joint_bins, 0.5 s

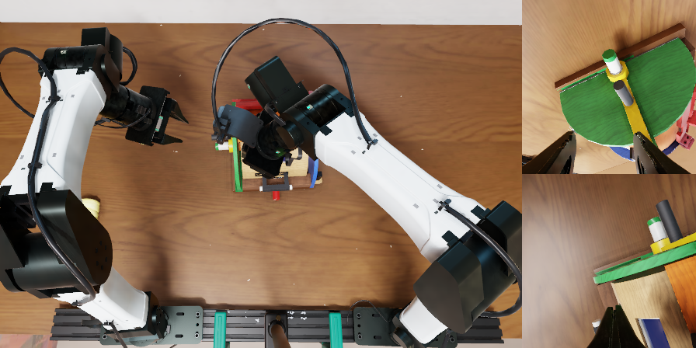R joints 39 107 92 -54 -19 -31, 310 62 166, 8 47 -88, 96 -29 -7, 0. L joints 4 107 92 -73 32 -64, 365 196 164, 8 -51 -85, 92 -29 26, 36. Camera 63 34 786, 32 0 -95, 1 -100 0

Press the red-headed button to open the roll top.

163 97 69 167 183 215 0 149 109 115 119 144 216 100
